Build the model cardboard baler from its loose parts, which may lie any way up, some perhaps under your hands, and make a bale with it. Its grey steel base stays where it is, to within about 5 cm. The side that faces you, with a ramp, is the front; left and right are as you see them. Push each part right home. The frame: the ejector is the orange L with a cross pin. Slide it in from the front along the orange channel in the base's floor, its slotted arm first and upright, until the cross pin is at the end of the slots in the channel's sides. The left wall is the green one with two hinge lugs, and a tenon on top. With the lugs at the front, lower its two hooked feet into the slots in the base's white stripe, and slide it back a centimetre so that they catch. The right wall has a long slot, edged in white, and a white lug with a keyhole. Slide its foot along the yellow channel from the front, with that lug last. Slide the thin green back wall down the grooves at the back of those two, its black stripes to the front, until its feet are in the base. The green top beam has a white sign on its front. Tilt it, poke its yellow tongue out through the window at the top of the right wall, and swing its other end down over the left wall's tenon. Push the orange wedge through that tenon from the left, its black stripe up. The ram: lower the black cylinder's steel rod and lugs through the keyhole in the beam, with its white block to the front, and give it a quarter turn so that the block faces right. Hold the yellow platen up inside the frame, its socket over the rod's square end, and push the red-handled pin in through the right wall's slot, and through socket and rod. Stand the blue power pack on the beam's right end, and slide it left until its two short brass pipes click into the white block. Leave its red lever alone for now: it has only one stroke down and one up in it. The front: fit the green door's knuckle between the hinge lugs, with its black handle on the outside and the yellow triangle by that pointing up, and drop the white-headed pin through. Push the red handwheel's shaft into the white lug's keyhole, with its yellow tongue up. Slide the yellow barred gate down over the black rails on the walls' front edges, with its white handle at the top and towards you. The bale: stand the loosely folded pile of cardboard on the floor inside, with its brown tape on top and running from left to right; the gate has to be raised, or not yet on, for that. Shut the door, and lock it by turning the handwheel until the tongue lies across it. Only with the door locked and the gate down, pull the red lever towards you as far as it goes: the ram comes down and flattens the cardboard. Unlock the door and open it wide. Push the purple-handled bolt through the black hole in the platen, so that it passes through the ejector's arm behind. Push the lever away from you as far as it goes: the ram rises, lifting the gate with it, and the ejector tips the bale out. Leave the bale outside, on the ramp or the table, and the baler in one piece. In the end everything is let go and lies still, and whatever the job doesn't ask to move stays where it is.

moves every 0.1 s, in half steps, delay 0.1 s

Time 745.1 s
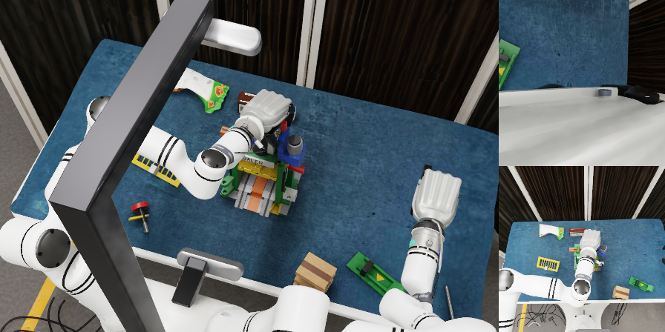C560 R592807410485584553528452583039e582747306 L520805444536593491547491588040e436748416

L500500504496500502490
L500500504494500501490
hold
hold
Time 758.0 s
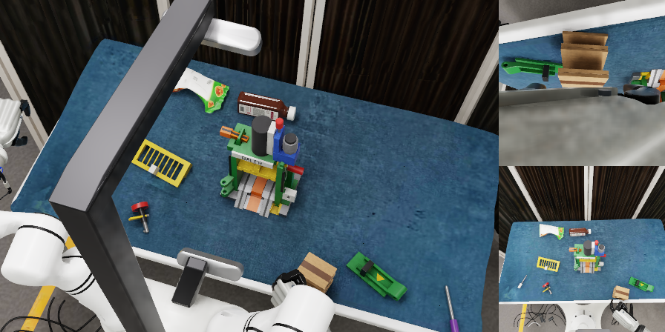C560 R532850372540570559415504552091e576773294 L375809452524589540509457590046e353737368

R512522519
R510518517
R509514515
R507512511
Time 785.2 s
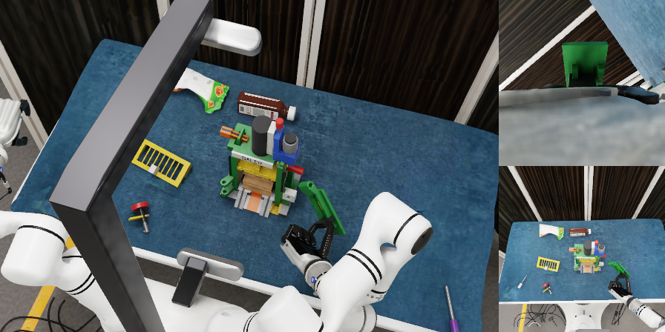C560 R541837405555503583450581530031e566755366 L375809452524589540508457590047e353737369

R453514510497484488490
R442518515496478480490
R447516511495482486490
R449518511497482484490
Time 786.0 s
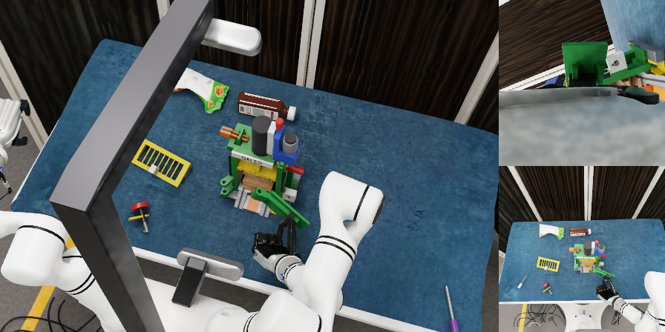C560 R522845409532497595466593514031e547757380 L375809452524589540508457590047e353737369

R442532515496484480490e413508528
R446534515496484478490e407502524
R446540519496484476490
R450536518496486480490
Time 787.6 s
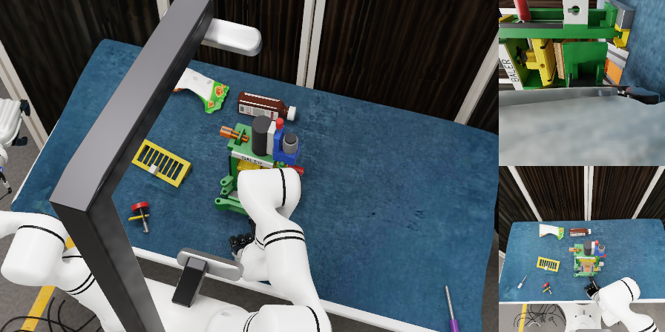C560 R503861420508500600500600500031e513756385 L375809452524589540508457590047e353737369

R503496508
R502498504
R502498504
R502498504
R502498504
R502498504
R502498502
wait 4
R503498506
R505498511498498502490
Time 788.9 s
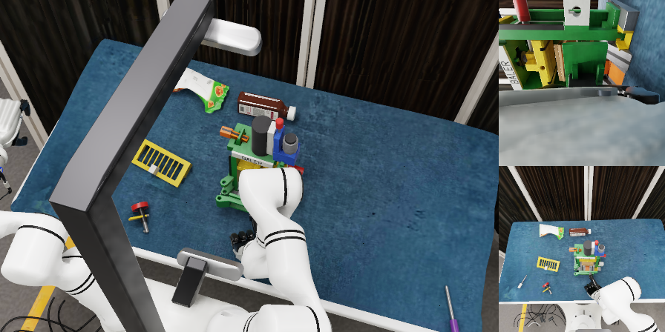C560 R504861421508499600500600500031e514755385 L375809452524589540508457590047e353737369

R505498514
R507498515500498500490
R505500512
R505502511
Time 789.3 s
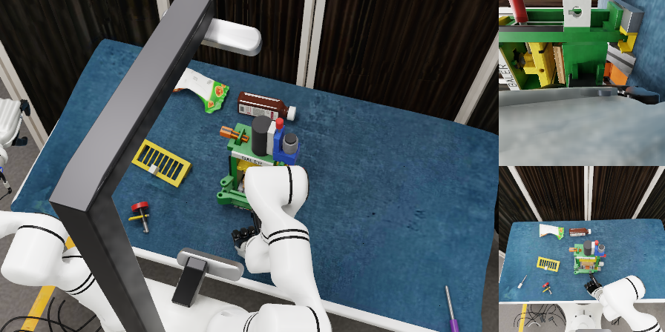C560 R505861424506500600500600500031e517754385 L375809452524589540508457590048e353737369

R503500510
R503500508
R503500508
R503500508
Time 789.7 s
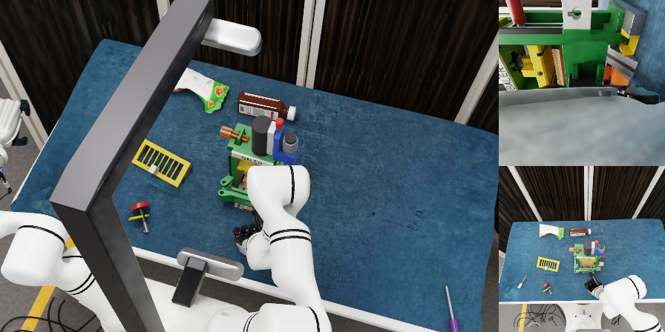C560 R505861425506500600500600500032e518754385 L375809452524589540508457590048e353737369

R503500508
R503500508
R503500506
R503500506
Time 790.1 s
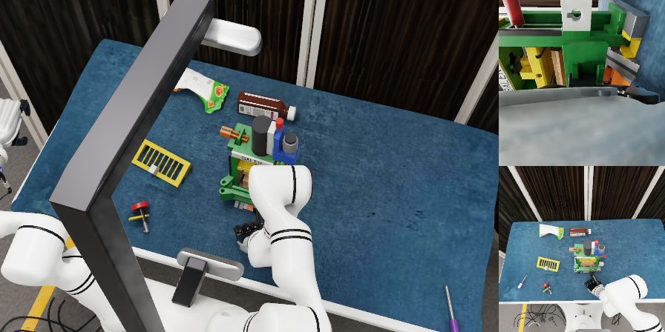C560 R506861427506500600500600500032e518753385 L375809452524589540508457590048e353737369

R503500508
R503500508
R501500506
hold
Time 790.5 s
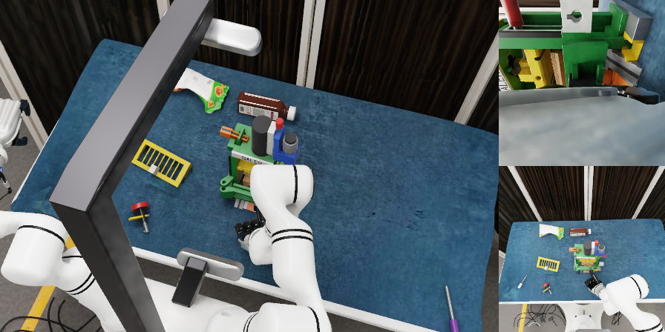C560 R506861428506500600500600500032e519753385 L375809452524589540508457590048e353737369

hold
hold
R500500500500502500490
R498500500500506500490
R498500502
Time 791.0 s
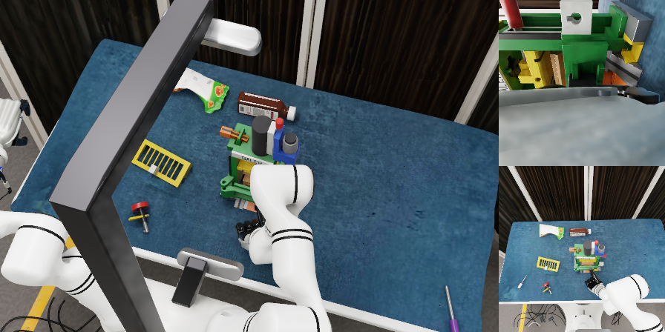C560 R507861428508500600500600500032e519753385 L375809452524589540508457590048e353737369

R496500502
R498500504
R500502504
R499500506
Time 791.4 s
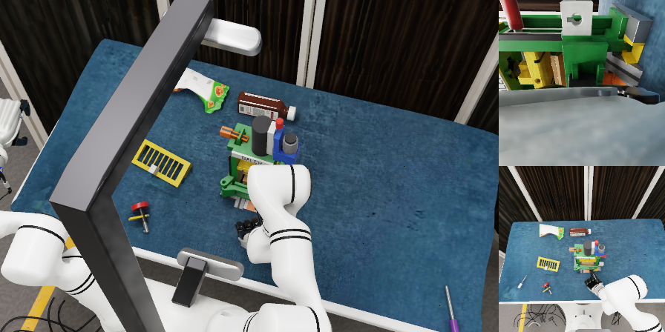C560 R507861429509500600500600500032e518753385 L375809452524589540508457590048e353737369

R501500506
R501500506
R503500506
R503500506
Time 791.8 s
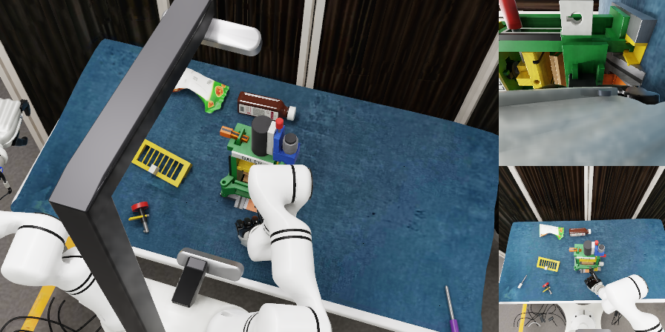C560 R507861430508500600500600500032e518753385 L375809452524589540508457590048e353737369

R500500500
hold
hold
hold
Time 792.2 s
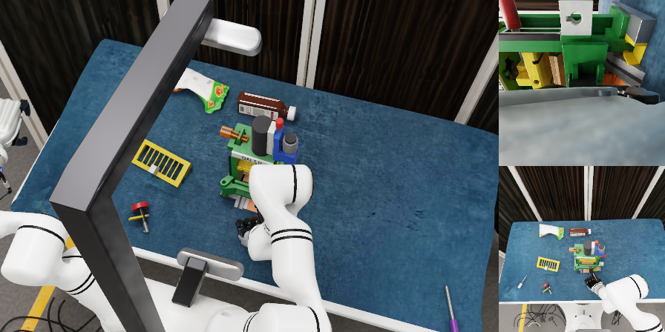C560 R507861430508500600500600500032e518753385 L375809452524589540508457590048e353737369

hold
R500500502500498500490
R498500502
hold
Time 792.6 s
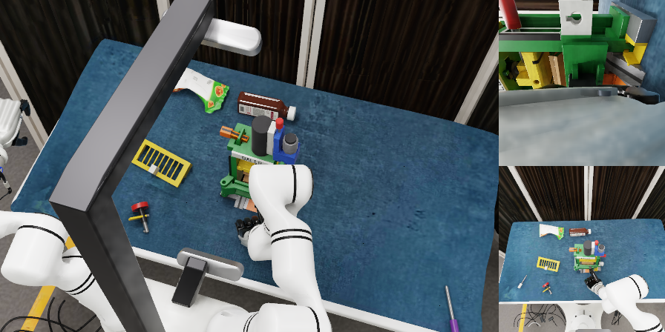C560 R507861430508500600500600500032e518753385 L375809452524589540508457590048e353737369

hold
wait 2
R498498500
hold
hold
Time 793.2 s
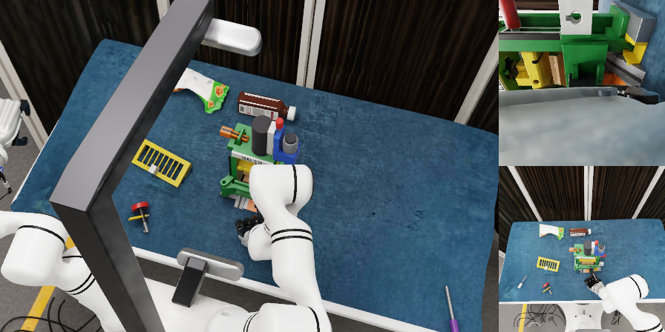C560 R507861430508500600500600500032e518753385 L375809452524589540508457590048e353737369

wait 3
L498502504499494492482
L497502506498486482482
L499506510498480476492
L499510512496478474500
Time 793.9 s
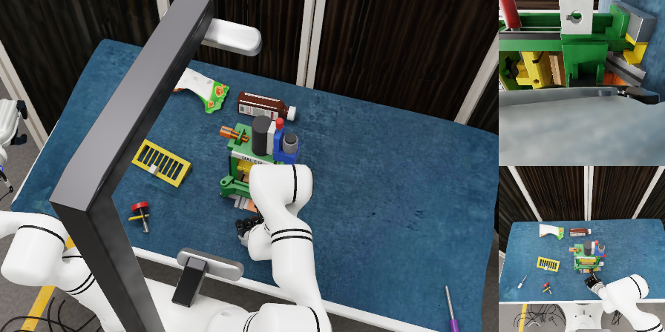C560 R507861430508500600500600500032e518753385 L374810453528587541499458591033e352738369

L497520512495476471500
L499530512493476471500
L499548510490474473500
L497558508490472475500
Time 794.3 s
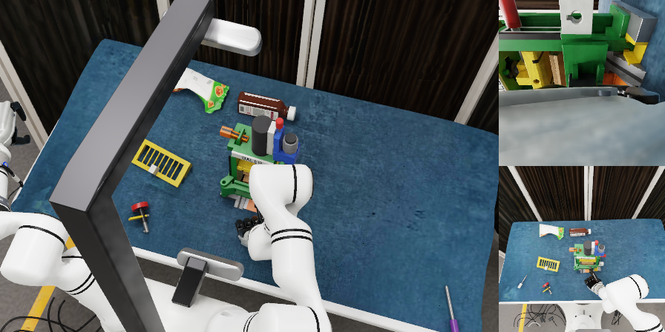C560 R507861430508500600500600500032e518753385 L373815455536583542476465590033e352744371

L500568502488474479500
L498572500488474483500
L502556500491482487500
L507554495491482489500
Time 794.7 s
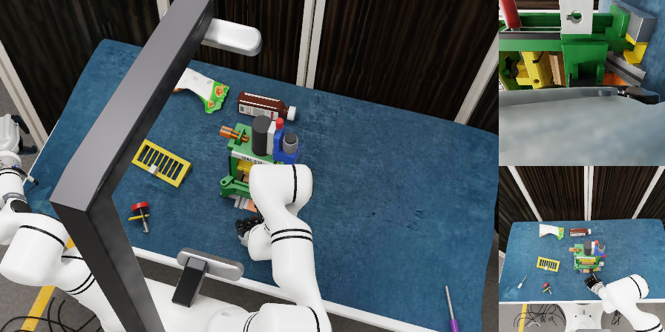C560 R507861430508500600500600500032e518752385 L372829455540581542456477587033e352755375

L505560490491480491500
L509568487489480489500
L516566479489480491500
L522562474487480493500
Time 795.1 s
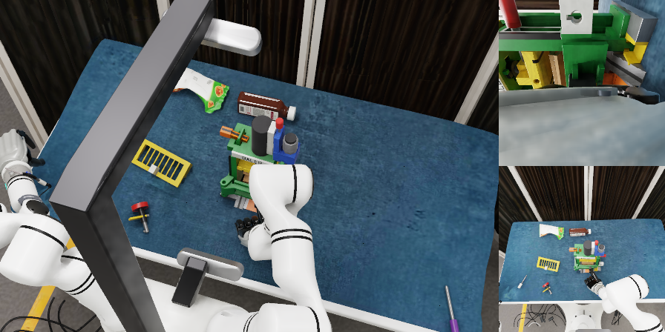C560 R507861430508500600500600500032e518752385 L373841452539582541443486581033e355766378

L527564470487480493500
L518538484492488495500
L524534478492488497500
L531536473490486501500
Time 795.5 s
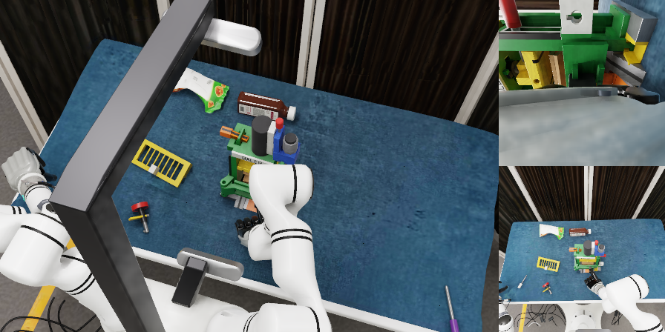C560 R507861430508500600500600500032e518752385 L377852447538584539434495575033e359777381

L541544466486486499500
L528528478492488499500
L521522486494490501500
L521520488491490505500
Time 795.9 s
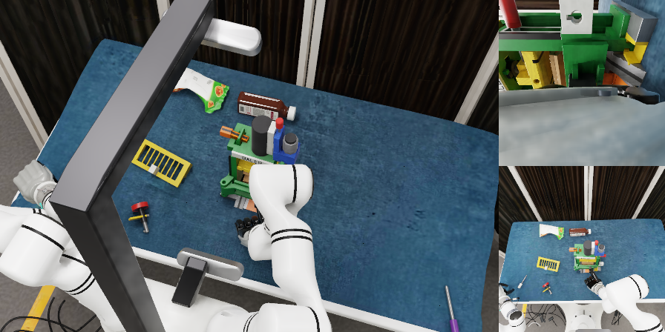C560 R507861430508500600500600500032e518752385 L383858442534587536428500569033e366786384

L523520490491492505500
L519516494494494503500
L510508497
L506508501
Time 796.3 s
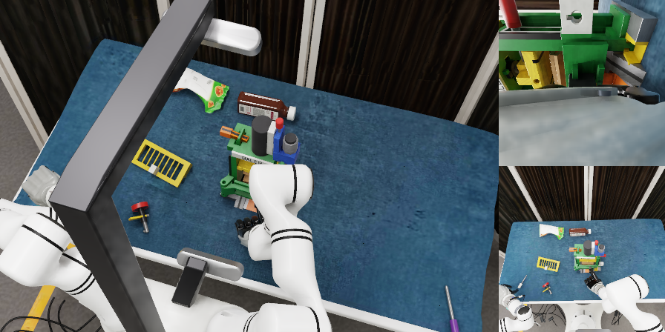C560 R507861430508500600500600500032e518752385 L386862440530590533425501566033e371791387

L504510504
L506514505500498502500
L508514505
L508514505
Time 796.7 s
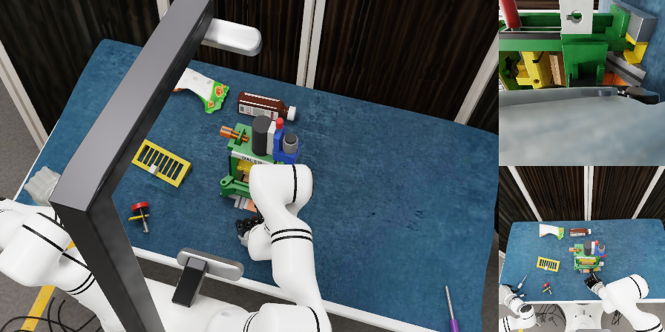C560 R507861430508500600500600500032e518752385 L387864440528590533424500565033e373793387

L506510505
L506506503
hold
hold
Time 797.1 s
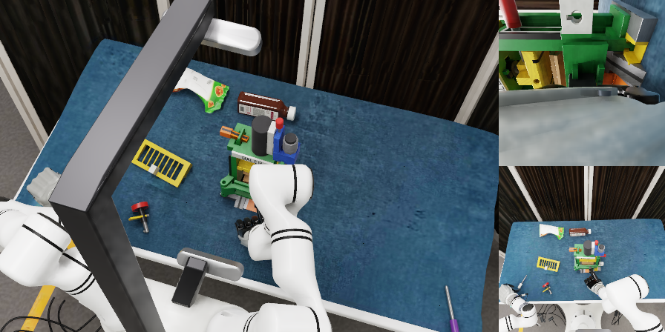C560 R507861430508500600500600500032e518752385 L388866441528590533424500565033e375794388

hold
L506512505
L509524509
L511528509
L509526509
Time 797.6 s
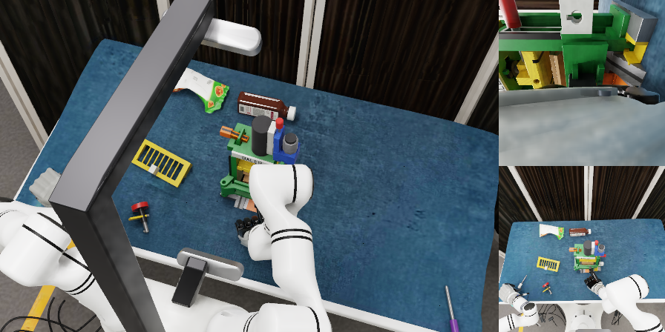C560 R507861430508500600500600500032e518752385 L389869442528590533424500564033e376795388

L507520507
L507516507
L505514507
L506514505
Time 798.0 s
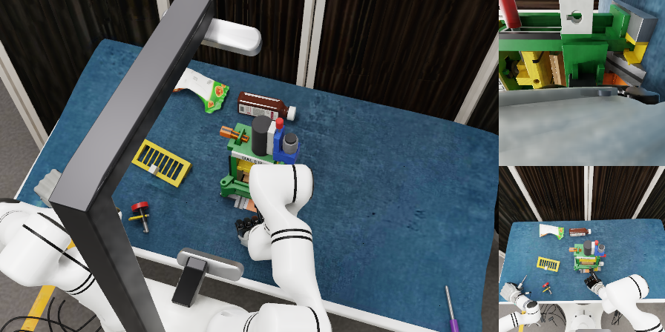C560 R507861430508500600500600500032e518752385 L390872444528590533424500565033e379797388

L506514505
L506514505
L504508502500500500468
L502502502500500500468
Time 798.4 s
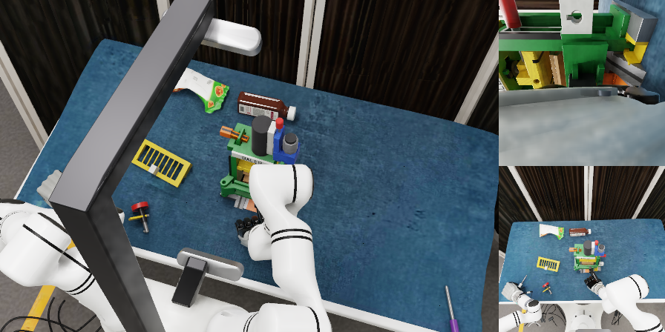C560 R507861430508500600500600500032e518752385 L391875444528590533424500565023e381798388

L500500500500500500490
L500500500500500500490
L500500500500500500490
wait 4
L500472500
L500444500
L487430515506512503490
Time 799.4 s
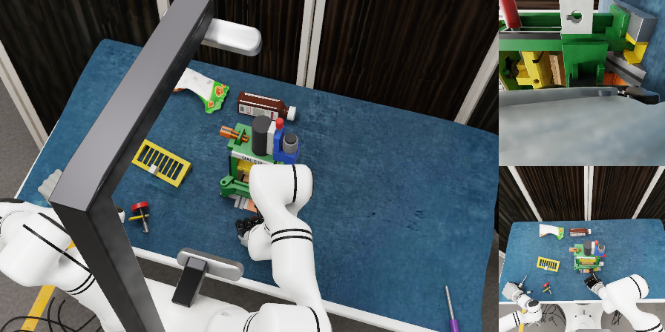C560 R507861430508500600500600500032e518752385 L392872444529590532424501565014e379797389

L477434528512526505490
L468426543511534507490
L469414553507538507490
L479402556507540509490
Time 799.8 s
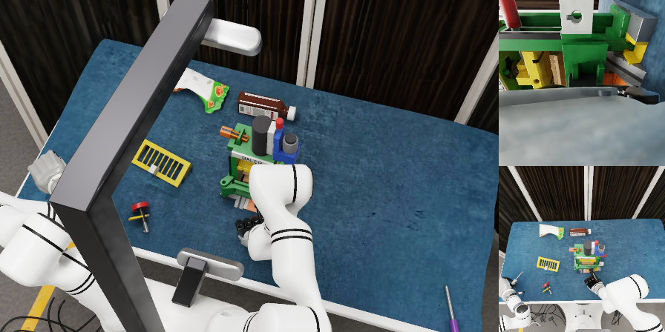C560 R507861430508500600500600500032e518752385 L388858451533589532437495578014e369785389

L489402551507538511490
L504410541509538511490
L511414533511538511490
L520428520511536511490
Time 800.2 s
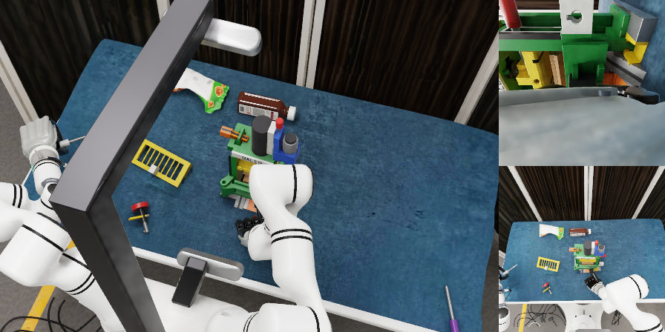C560 R507861430508500600500600500032e518752385 L388839461535589529461486591014e360765389

L525436512511536513490
L534446503513536513490
L536448501515534513490
L541458496515534513490
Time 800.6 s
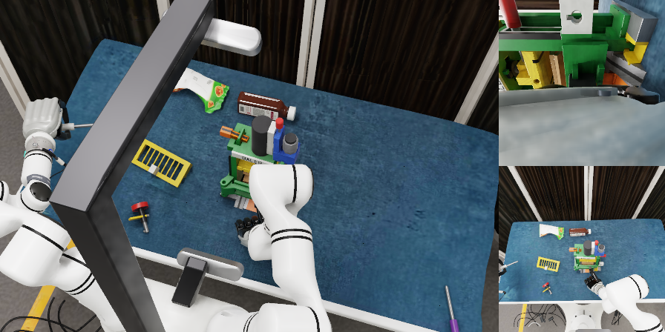C560 R507861430508500600500600500032e518752385 L394826463535589528487475596014e357754386

L541460494515534513490
L543468488515534513490
L545470488517532516490
L547476486517532516490
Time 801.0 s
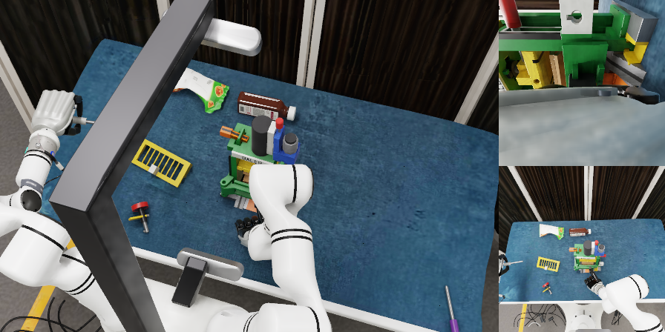C560 R507861430508500600500600500032e518752385 L403818462533589530513464592014e356750384

L547478486519532516490
L550482484519532516490
L552484483519530514490
L556486481519530514490
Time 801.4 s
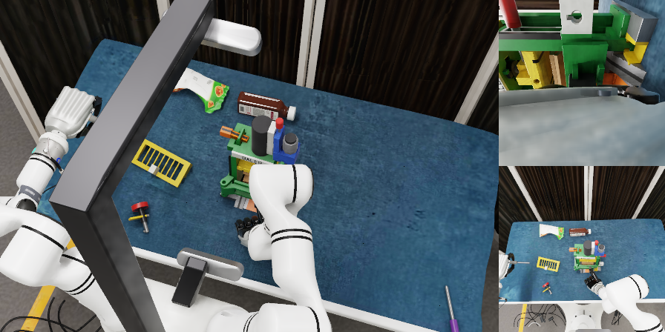C560 R507861430508500600500600500032e518752385 L414813460531588535537455581014e355750384

L558488481521530516490
L560490481521530516490
L562492480521530516490
L564494480521530516490
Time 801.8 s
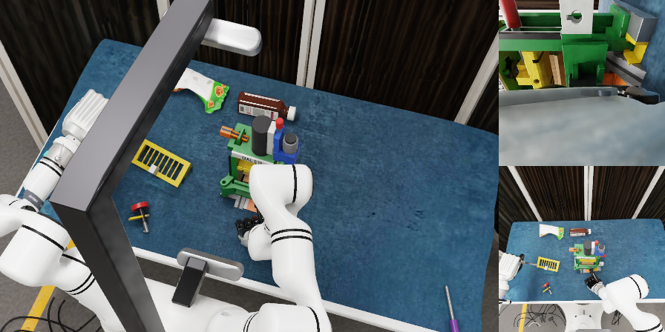C560 R507861430508500600500600500032e518752385 L425811456530586541558450564014e356752386

L568498478521530516490
L570502478523528516490
L572502479523528516490
L543502486513516509490
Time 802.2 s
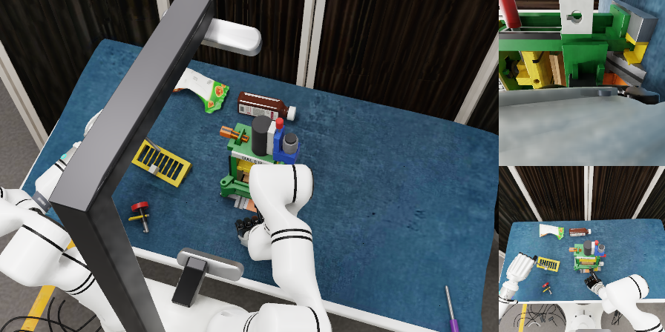C560 R507861430508500600500600500032e518752385 L439810452529582549575449542014e359755390

L543504488513516509490
L556508483519520514490
L548506484513516509490
L547508486513516509490
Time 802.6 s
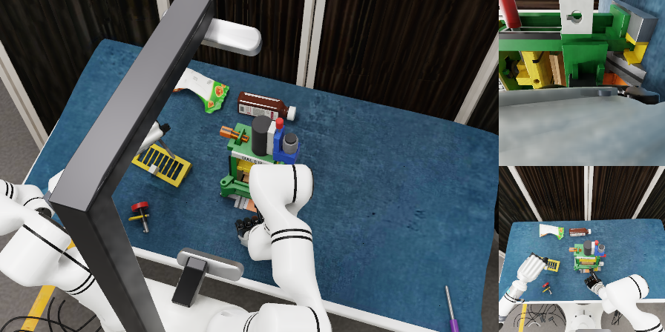C560 R507861430508500600500600500032e518752385 L449811449529579554584452526014e362759394

L557512487521518516490e529514533
L552510485515516511490
L552514485513516511490
L557518487519518516490
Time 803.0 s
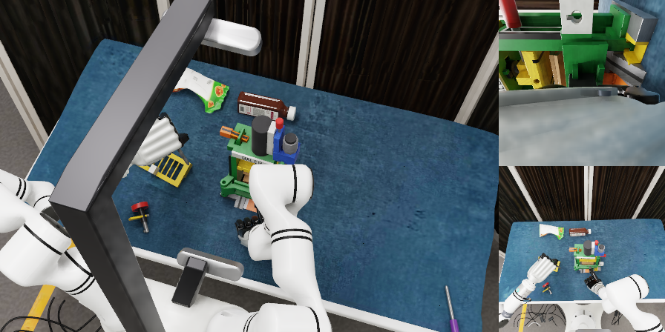C560 R507861430508500600500600500032e518752385 L459813446528575560590457511014e366762399

L549514486515516511490
L549516488517514512490
L559524489521516516490
L549520488513514511490
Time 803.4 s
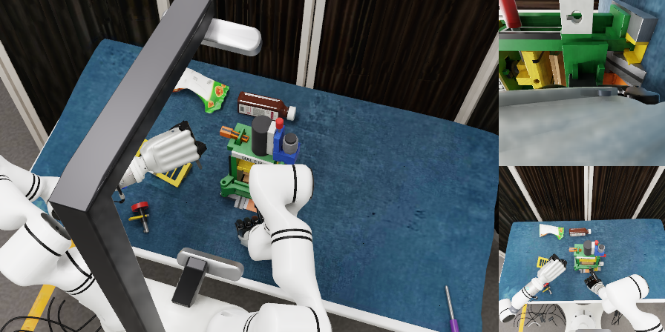C560 R507861430508500600500600500032e518752385 L469816444528569567594466496014e371765403

L545520492517512514490
L551528495524514518490
L541522492515512511490
L532522497515512511490
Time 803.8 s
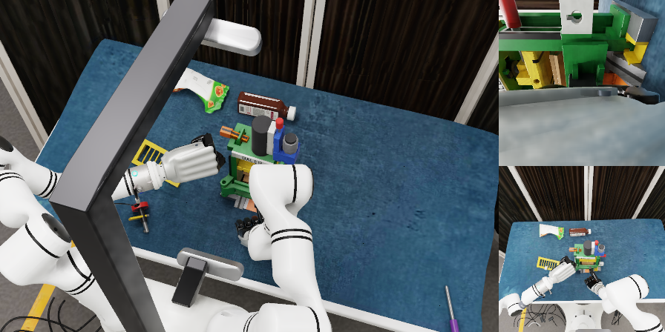C560 R507861430508500600500600500032e518752385 L479821443527563573596477484014e378768408

L530526499521512516490
L524524496517510514490
L518522496513510513490
L514522499517512514490
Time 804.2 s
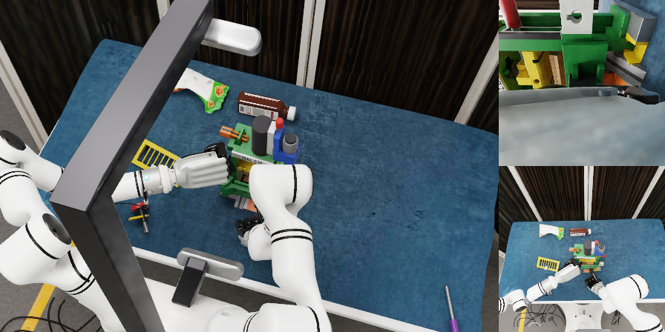C560 R507861430508500600500600500032e518752385 L484825442527557578596488475014e382770410

L510518499511508509490
L506516501509506507490
L504516500509506509490
L502514500507506507490
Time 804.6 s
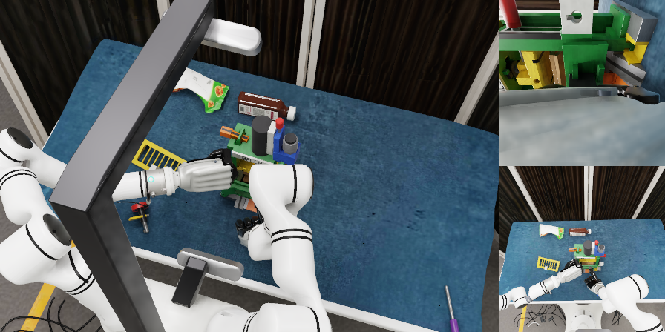C560 R507861430508500600500600500032e518752385 L486829442528552581595497469014e385770411

L502512498
L500512498
L500514498
L500514500
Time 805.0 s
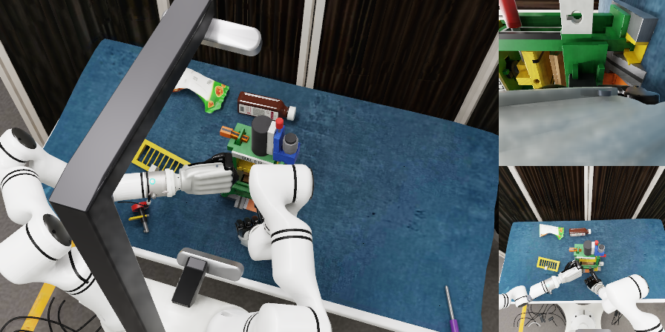C560 R507861430508500600500600500032e518752385 L486832442529551581594500467014e386771412

L500508500
hold
hold
hold
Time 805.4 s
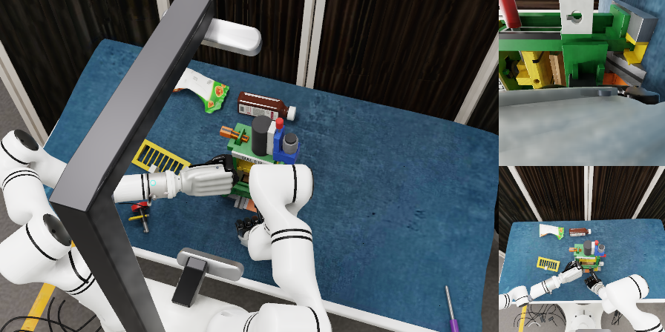C560 R507861430508500600500600500032e518752385 L486833442529551581594500467014e387772412

L500506500
L500512502
L500512502
L500508502
L500508500
